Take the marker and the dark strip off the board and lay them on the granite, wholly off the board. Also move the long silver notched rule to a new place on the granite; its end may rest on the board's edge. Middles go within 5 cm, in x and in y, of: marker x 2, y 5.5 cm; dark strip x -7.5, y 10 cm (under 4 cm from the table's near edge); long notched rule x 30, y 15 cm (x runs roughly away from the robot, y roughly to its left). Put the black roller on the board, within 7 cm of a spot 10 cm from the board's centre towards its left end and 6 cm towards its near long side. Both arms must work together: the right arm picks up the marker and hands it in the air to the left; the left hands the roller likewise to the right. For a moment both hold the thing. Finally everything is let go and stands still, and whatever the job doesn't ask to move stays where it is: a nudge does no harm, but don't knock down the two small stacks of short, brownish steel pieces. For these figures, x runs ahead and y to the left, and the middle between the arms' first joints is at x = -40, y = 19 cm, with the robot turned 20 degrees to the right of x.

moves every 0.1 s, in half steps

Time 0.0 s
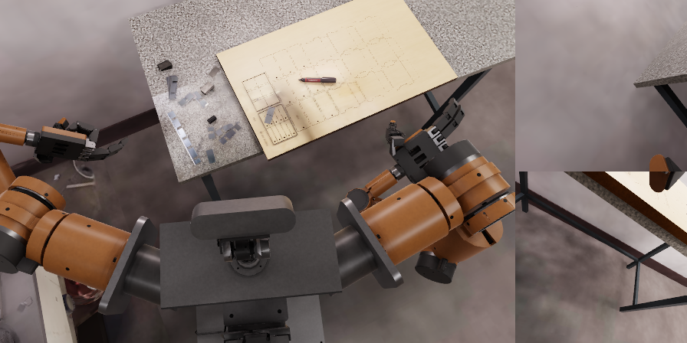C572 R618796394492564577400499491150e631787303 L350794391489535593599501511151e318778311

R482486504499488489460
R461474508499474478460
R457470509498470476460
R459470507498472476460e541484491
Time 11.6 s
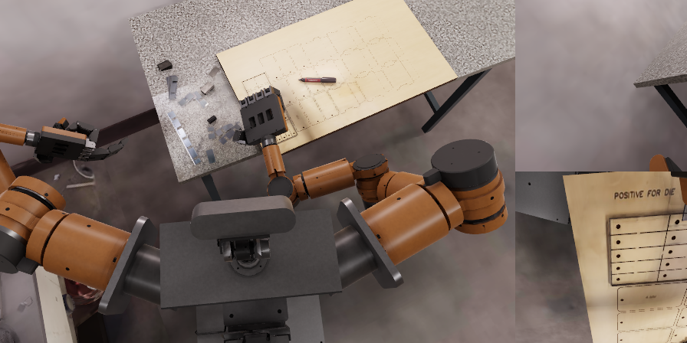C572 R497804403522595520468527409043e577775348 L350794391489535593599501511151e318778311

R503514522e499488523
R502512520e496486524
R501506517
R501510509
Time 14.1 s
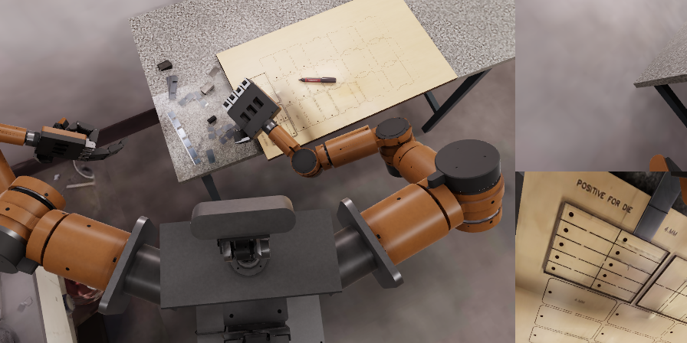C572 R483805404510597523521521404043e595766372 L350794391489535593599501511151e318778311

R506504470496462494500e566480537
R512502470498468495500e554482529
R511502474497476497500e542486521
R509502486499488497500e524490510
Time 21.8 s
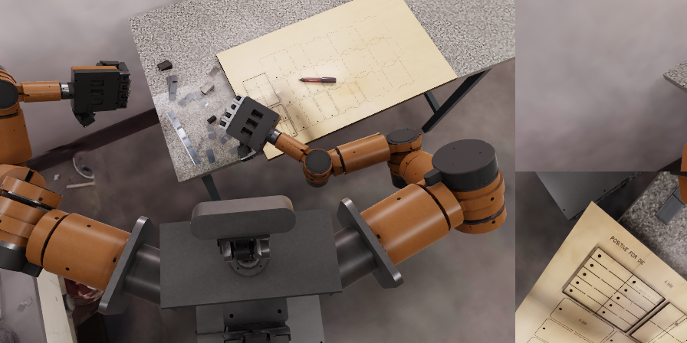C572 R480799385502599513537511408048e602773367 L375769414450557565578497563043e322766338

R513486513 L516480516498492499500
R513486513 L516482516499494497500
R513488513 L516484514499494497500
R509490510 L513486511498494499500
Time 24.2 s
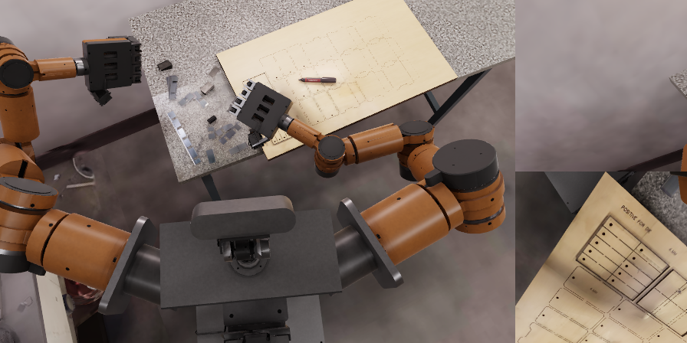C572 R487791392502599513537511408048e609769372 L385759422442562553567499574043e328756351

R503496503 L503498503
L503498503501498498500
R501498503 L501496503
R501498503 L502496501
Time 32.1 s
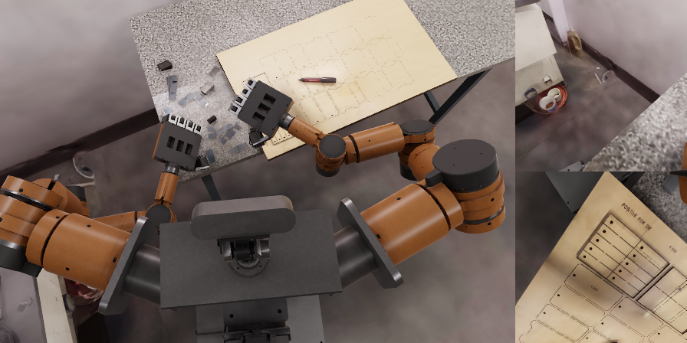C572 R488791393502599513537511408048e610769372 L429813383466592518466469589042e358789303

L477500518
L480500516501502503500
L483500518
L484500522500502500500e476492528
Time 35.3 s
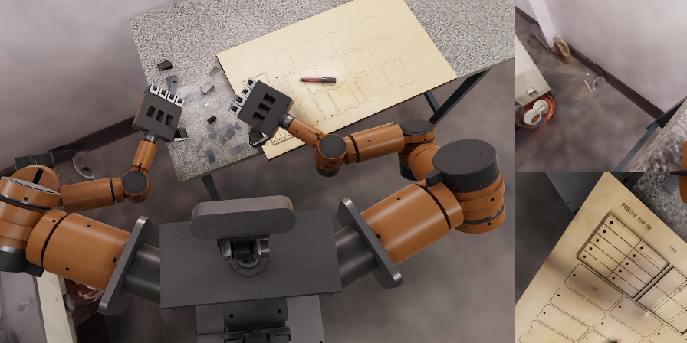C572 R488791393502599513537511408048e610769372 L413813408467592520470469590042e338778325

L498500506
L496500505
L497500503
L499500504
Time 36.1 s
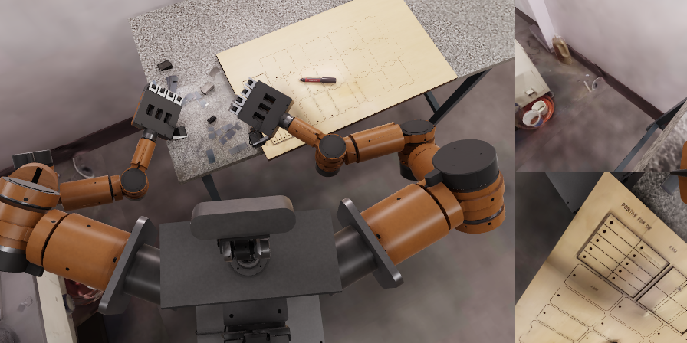C572 R488791393502599513537511408048e610769372 L412813409466592520470469590042e338777327

Le497494508
Le497494508
hold
hold
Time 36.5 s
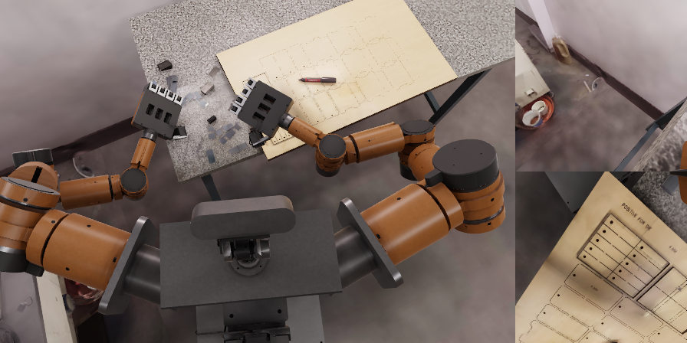C572 R488791393502599513537511408048e610769372 L412813410466592520470469590043e337777328

hold
L500502500
L500504500
L496502511
L490500522
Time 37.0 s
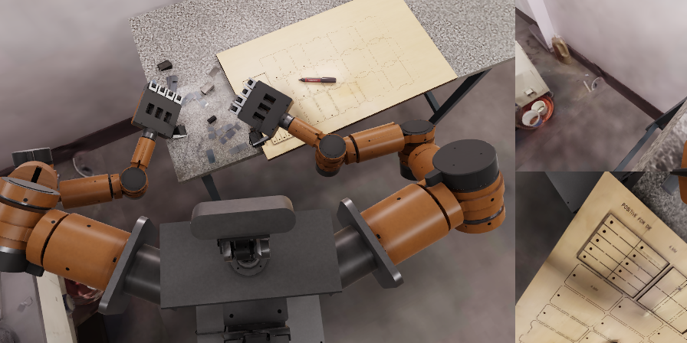C572 R488791393502599513537511408048e610769372 L411813411467592520470469590042e337776328

L492500518
L492500518
L490500524
L488500528
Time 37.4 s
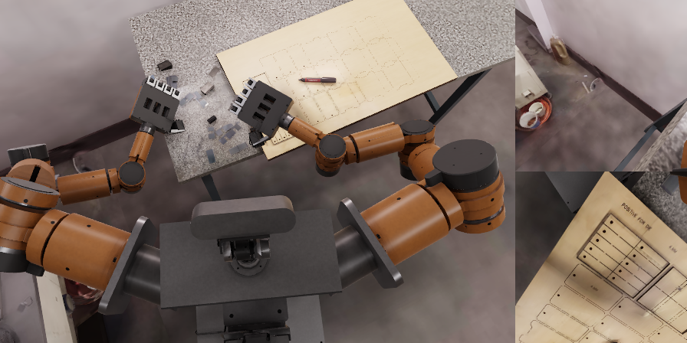C572 R488791393502599513537511408048e610769372 L410813416467592520470469590042e336775330

L489500526
L488500521
L488500521
L489500526
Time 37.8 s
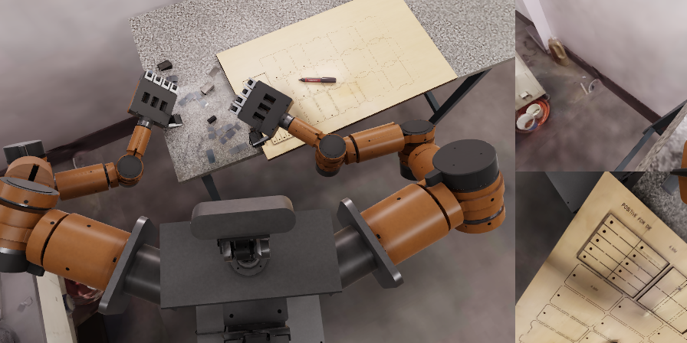C572 R488791393502599513537511408048e610769372 L407813421467592520470469590042e335773332

L489500526
L489500526
L490500522e495486515
L490498522
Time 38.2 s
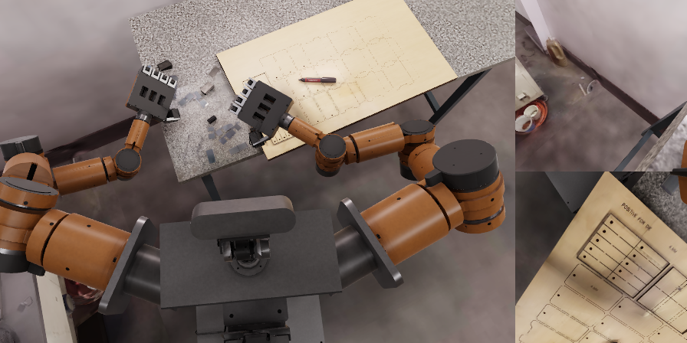C572 R488791393502599513537511408048e610769372 L406813425467592520470469590042e334771335

L489498526
L487500527
L487500525
L490500522
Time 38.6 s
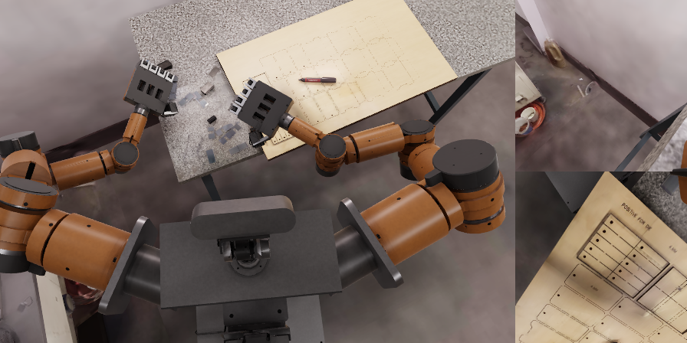C572 R488791393502599513537511408048e610769372 L403813431467592520470469590042e333768337

L490500522
L490500524
L489500526
L488500528
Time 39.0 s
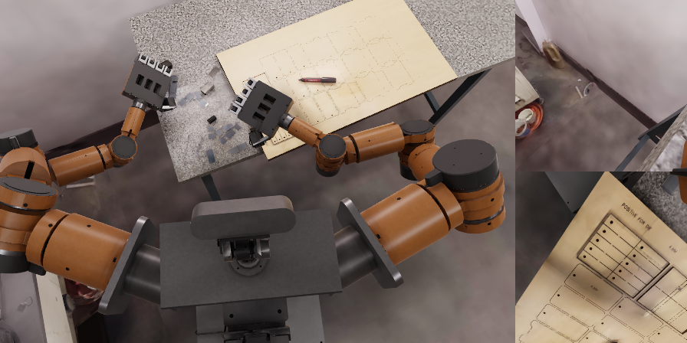C572 R488791393502599513537511408048e610769372 L401813437467592520470469590042e333767339

L490500522
L490500522
L489500526
L489498526
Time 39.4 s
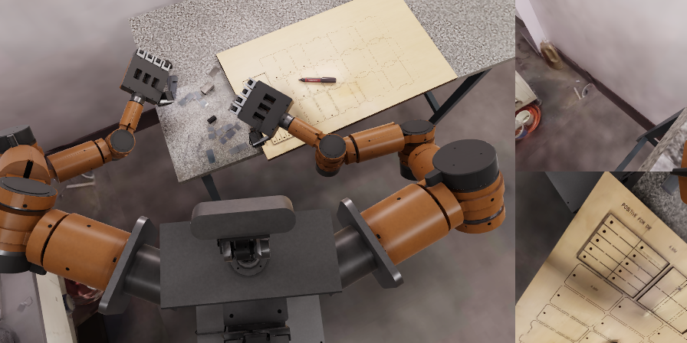C572 R488791393502599513537511408048e610769372 L399813442467592520470469590042e333766340

L489498526
L490500522
L490500522
L491500526
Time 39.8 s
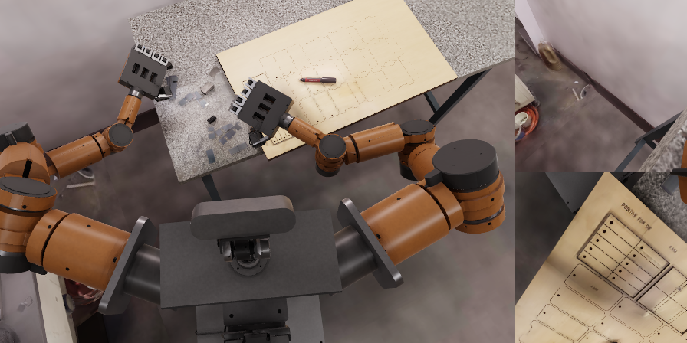C572 R488791393502599513537511408048e610769372 L397813446467592520470469590042e334764342

L491500526
L489500526498500499500
L490500522
L492500523
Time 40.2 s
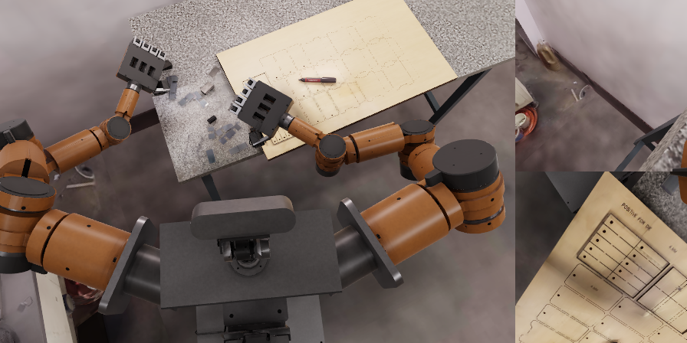C572 R488791393502599513537511408048e610769372 L395813452467592519470470591042e334763344

L491500526
L489500526497500501500
L489500526
L492498523
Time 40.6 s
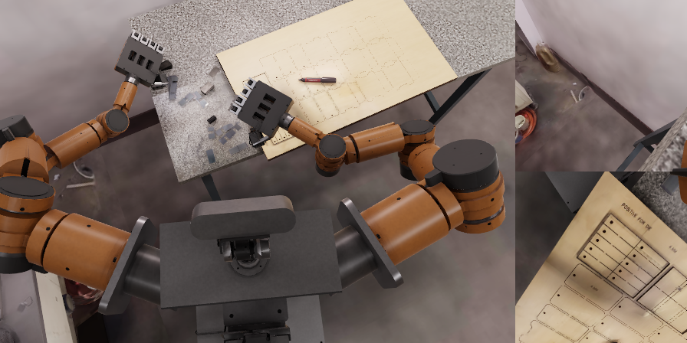C572 R488791393502599513537511408048e610769372 L393814458467593518470471591042e336761346

L492500523498500499500
L492500525496500499500
L489500526496500499500
L491500526
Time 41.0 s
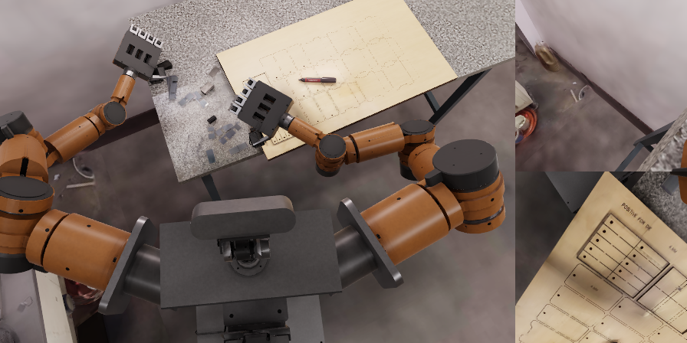C572 R488791393502599513537511408048e610769372 L391814462468593516470474592042e337760348

L493498521
L492500518496500499500
L491502520
L492500523
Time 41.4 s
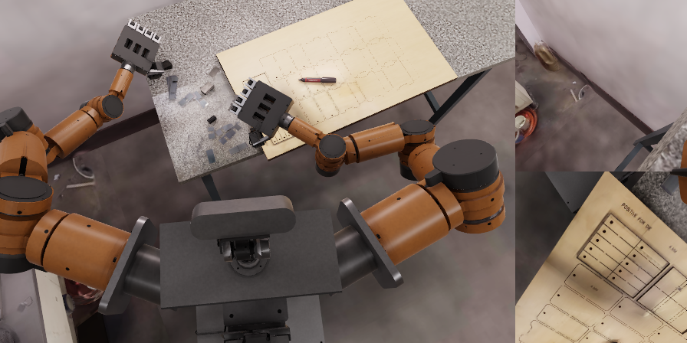C572 R488791393502599513537511408048e610769372 L389814467469594514469476592043e338757351

L496500511
L496500511497500501500
L495502515
L495500515498500499500
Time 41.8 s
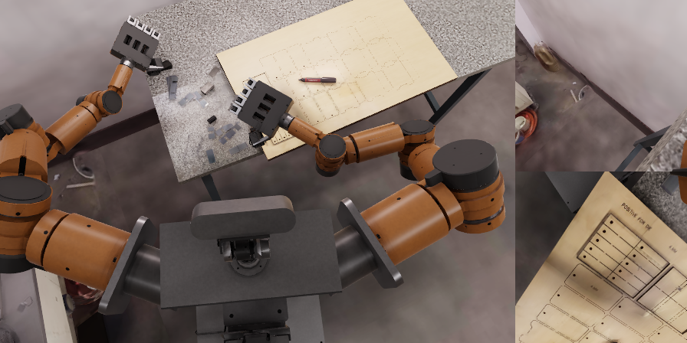C572 R488791393502599513537511408048e610769372 L388814470469594513469477592043e340756353

L495500509
L495500509
L497500509498500499500
L496500511
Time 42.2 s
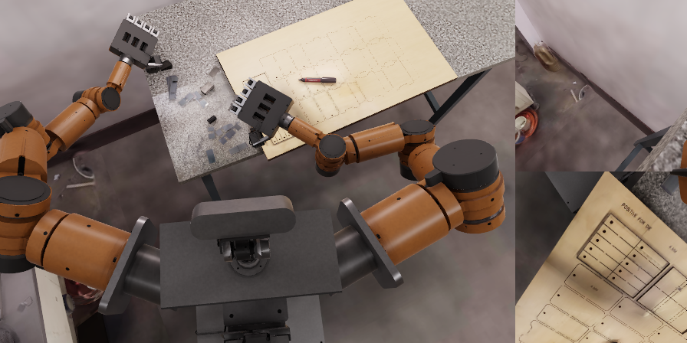C572 R488791393502599513537511408048e610769372 L387814472470594512469478593043e341754354

L497500509
L497500509
L497502508497502501500
L497500508
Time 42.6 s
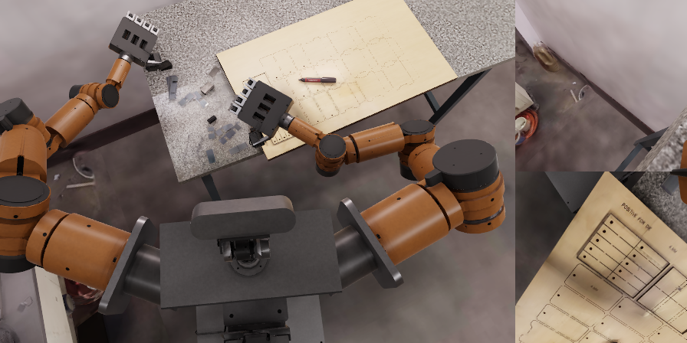C572 R488791393502599513537511408048e610769372 L387814474470595511470479593043e342753356

L496500507
L496500505
L499500504
L499502504498500499500
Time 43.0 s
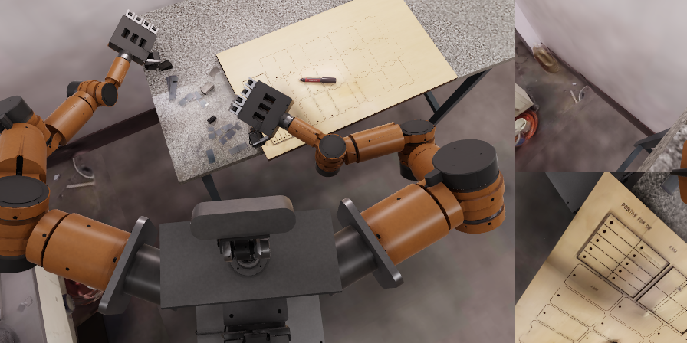C572 R488791393502599513537511408048e610769372 L386814475469595511470479593043e342751356

L499502504
L498500506
L499500504
L499500504
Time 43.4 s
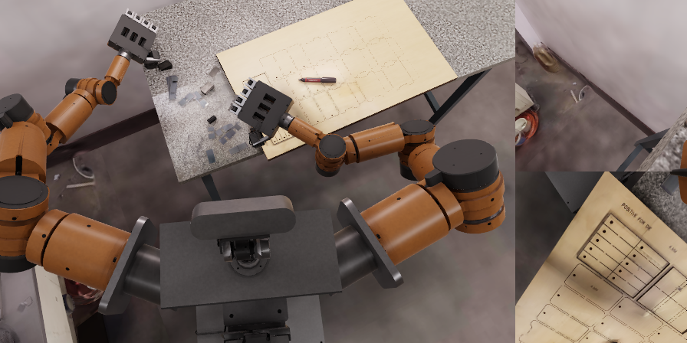C572 R488791393502599513537511408048e610769372 L386814476470595510470480593043e343750357

L499502504
L499500504
L499500504
hold
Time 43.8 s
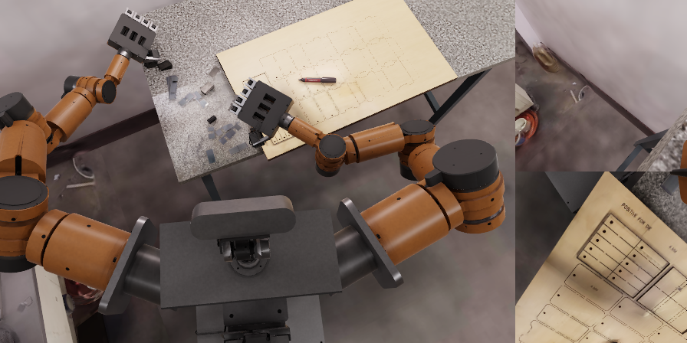C572 R488791393502599513537511408048e610769372 L385814477470595510470480593043e343749358

L499498502
L500496500
hold
hold
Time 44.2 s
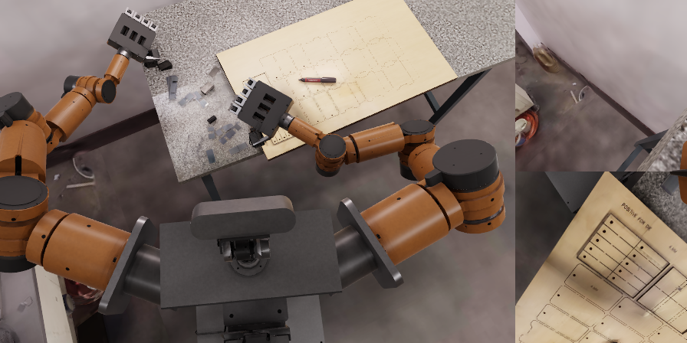C572 R488791393502599513537511408048e610769372 L385814477469595510470480593043e343749358

hold
hold
L500504500
L500506500
L504502506498498499500
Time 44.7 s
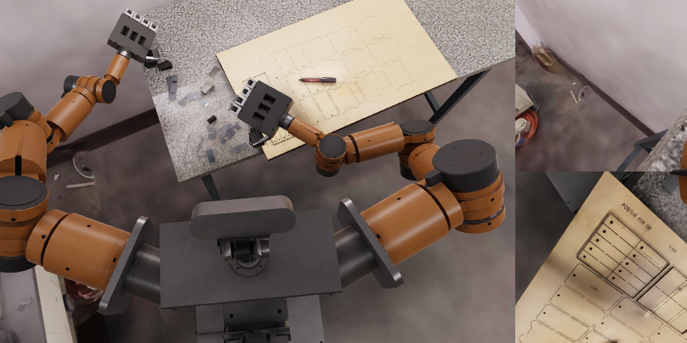C572 R488791393502599513537511408048e610769372 L386814478470595510470480593043e344749358

L508502509
L517500512500496500500
L520500515502494501500
L521502513
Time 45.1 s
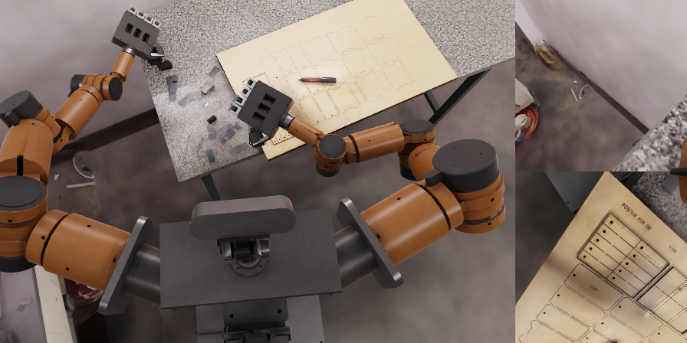C572 R488791393502599513537511408048e610769372 L389814480470595509467480592042e351749360

L521500512
L523498512499498502500
L523500512
L526500511500498500500
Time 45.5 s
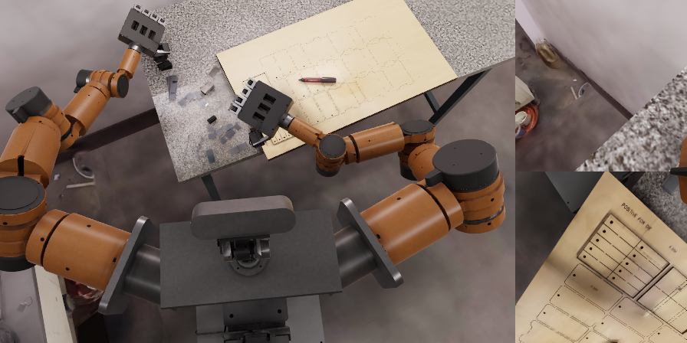C572 R488791393502599513537511408048e610769372 L393814483469595509465480592042e358748362

L524500510
L521500507
L520498509502498501500
L524500510
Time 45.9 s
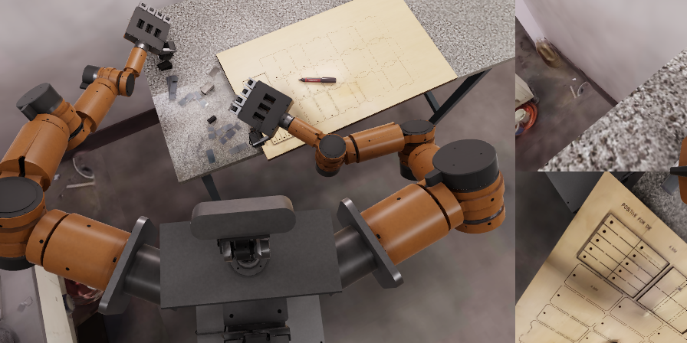C572 R488791393502599513537511408048e610769372 L398814485469595509464480591042e367745363

L530500506
L530498504502498501500e536500500
L518500502e510516497
L515502499
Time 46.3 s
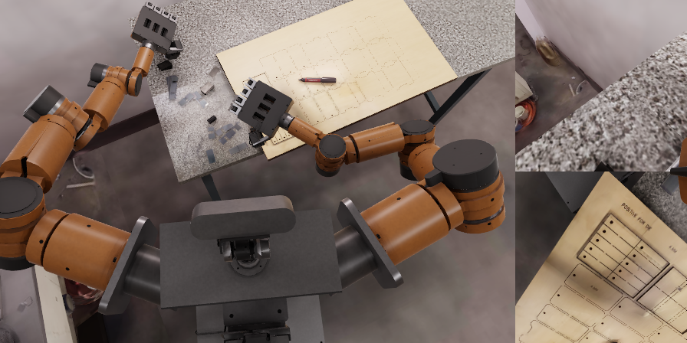C572 R488791393502599513537511408048e610769372 L403814486469594510463479591042e374745363

L523502495
L529500495
L520500498e502520494
L517500493e489530490
